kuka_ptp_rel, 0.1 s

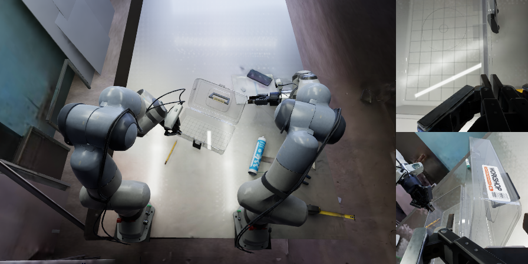R joints -17 34 -6 -106 69 90 78, 589 -269 173, 10 95 -28, 73 -26 -63, 88. L joints 2 9 -15 -145 -52 143 -36, 411 106 79, -9 -50 -86, -93 35 -10, 9. Camera -169 -17 1214, 46 1 -89, 5 -100 1

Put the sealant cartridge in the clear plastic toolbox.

R: PTP_REL {A1 0.79, A2 0.00, A3 0.37, A4 2.72, A5 -8.13, A6 -2.26, A7 -3.54}
R: GRIP(87.5)
L: PTP_REL {A1 0.04, A2 0.08, A3 -0.03, A4 0.01, A5 -0.04, A6 0.05, A7 0.07}
L: GRIP(0.1)
